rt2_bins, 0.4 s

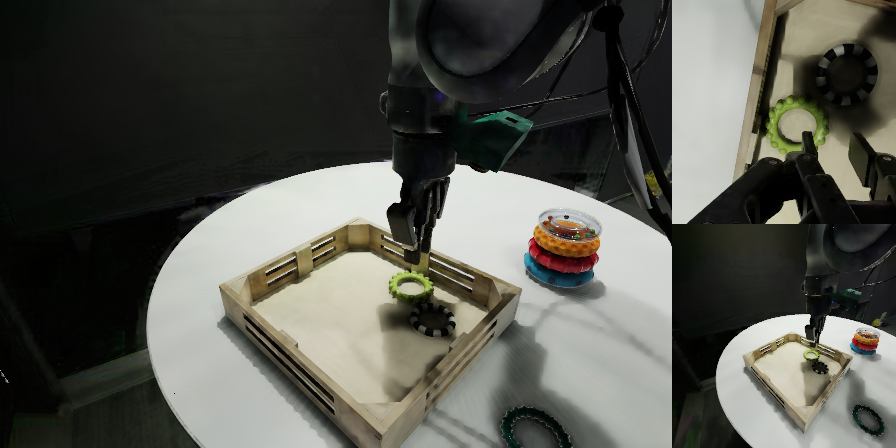R 601 247 93, -2 -1 -100, -41 91 0, 31. Camera 281 549 376, 77 -42 -49, -50 -86 -4

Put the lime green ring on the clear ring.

0 128 128 127 129 128 128 165
